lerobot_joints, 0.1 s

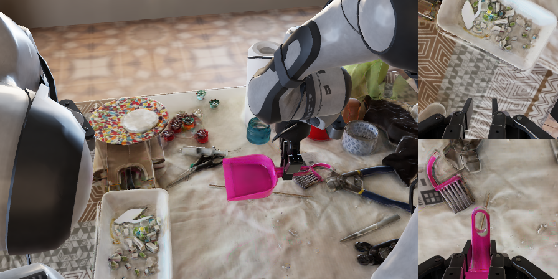R joints 20 9 -12 -140 6 148 98, 484 -240 81, -1 1 -100, -99 10 1, 27. L joints 25 -28 -33 -157 -19 131 75, 368 257 183, 0 0 -100, -93 -37 0, 30. Camera -349 82 887, 76 -13 -63, -17 -99 0
{"right_j1.pos": 19.8, "right_j2.pos": 8.9, "right_j3.pos": -12.3, "right_j4.pos": -139.8, "right_j5.pos": 5.6, "right_j6.pos": 148.4, "right_j7.pos": 98.0, "right_grip.pos": 30, "left_j1.pos": 24.6, "left_j2.pos": -28.0, "left_j3.pos": -32.9, "left_j4.pos": -157.1, "left_j5.pos": -19.5, "left_j6.pos": 131.4, "left_j7.pos": 75.1, "left_grip.pos": 34}

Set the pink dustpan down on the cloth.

{"right_j1.pos": 20.2, "right_j2.pos": 5.8, "right_j3.pos": -10.9, "right_j4.pos": -142.6, "right_j5.pos": 2.2, "right_j6.pos": 148.4, "right_j7.pos": 88.0, "right_grip.pos": 0, "left_j1.pos": 24.6, "left_j2.pos": -28.0, "left_j3.pos": -32.9, "left_j4.pos": -157.1, "left_j5.pos": -19.5, "left_j6.pos": 131.4, "left_j7.pos": 75.1, "left_grip.pos": 34}
